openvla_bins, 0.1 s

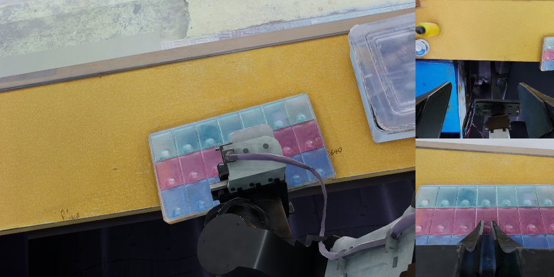R 42 28 712, -18 -76 62, 97 -24 -1, 9. L -300 -52 487, 0 -11 99, 99 -16 -2, 87. Camera 712, -10 -38 -92

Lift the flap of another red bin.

127 128 126 120 130 126 11 128 128 128 128 128 128 255
